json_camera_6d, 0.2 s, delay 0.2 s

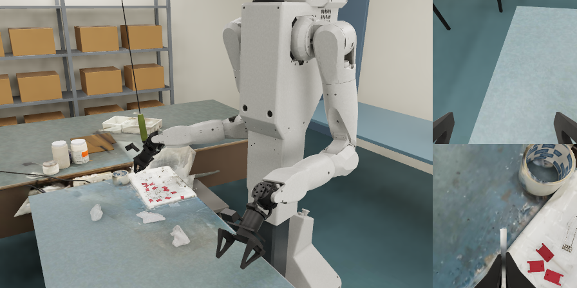R -394 131 1863, -54 69 48, 35 -33 88, 4. L 40 316 1043, -50 78 -37, -68 -9 73, 90. Base. Head -55 55. Camera 882, 0 -94 -34
{"right": {"position": [-0.394, 0.131, 1.863], "rotation": [-0.764, -0.643, 0.061, 0.350, -0.333, 0.876], "gripper": 0.004}, "left": {"position": [0.040, 0.316, 1.043], "rotation": [-0.536, -0.619, -0.574, -0.680, -0.086, 0.728], "gripper": 0.090}, "base": [0.000, 0.000, 0.000], "head": [-0.960, 0.967]}

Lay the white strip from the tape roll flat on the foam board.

{"right": {"position": [-0.372, 0.144, 1.857], "rotation": [-0.785, -0.613, 0.089, 0.350, -0.321, 0.880], "gripper": 0.000}, "left": {"position": [0.040, 0.316, 1.043], "rotation": [-0.536, -0.619, -0.574, -0.680, -0.086, 0.728], "gripper": 0.090}, "base": [0.000, 0.000, 0.000], "head": [-0.960, 0.968]}
